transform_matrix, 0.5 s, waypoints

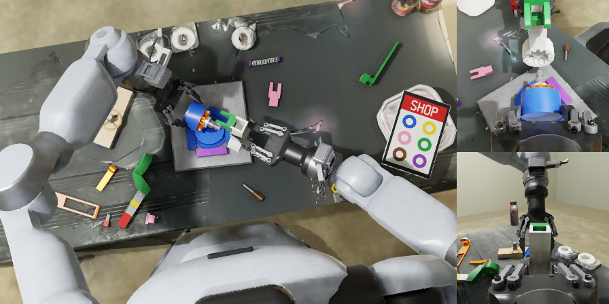R 374 -67 193, 58 77 -28, 80 -60 0, 30. L 442 25 122, -35 -45 -82, -80 61 0, 64. Camera 118 1 1500, 16 -3 -99, -18 -98 0
right matrix: 0.167 0.800 0.577 0.374 0.226 -0.600 0.767 -0.067 0.960 0.002 -0.281 0.193; gripper: 0.030
left matrix: -0.494 -0.796 -0.350 0.442 -0.653 0.605 -0.455 0.025 0.574 0.004 -0.819 0.122; gripper: 0.064

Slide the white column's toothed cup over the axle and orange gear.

right matrix: 0.161 0.798 0.581 0.386 0.208 -0.603 0.770 -0.050 0.965 -0.004 -0.263 0.199; gripper: 0.000
left matrix: -0.494 -0.796 -0.350 0.441 -0.653 0.605 -0.455 0.025 0.574 0.004 -0.819 0.122; gripper: 0.022
